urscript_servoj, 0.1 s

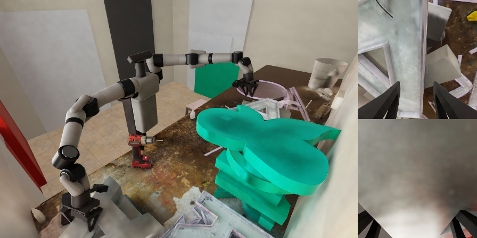R joints -35 87 -25 -60 -38 -44 -51, 350 -700 155, 16 -35 -92, 96 26 6, 74. L joints -89 27 -49 -30 -13 -36 -83, 605 277 332, 26 -5 -96, -84 48 -25, 40. Camera 793 -752 804, -47 68 -56, 83 56 0
servoj([-0.6054, 1.5224, -0.4285, -1.0499, -0.6622, -0.7765, -0.8840]) # right
rq_move(46) # right
servoj([-1.5525, 0.4671, -0.8471, -0.5186, -0.2297, -0.6296, -1.4505]) # left
rq_move(143) # left

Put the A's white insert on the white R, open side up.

servoj([-0.6039, 1.5196, -0.4244, -1.0442, -0.6623, -0.7761, -0.8842]) # right
rq_move(162) # right
servoj([-1.5284, 0.4631, -0.8222, -0.5143, -0.2479, -0.6377, -1.4680]) # left
rq_move(141) # left
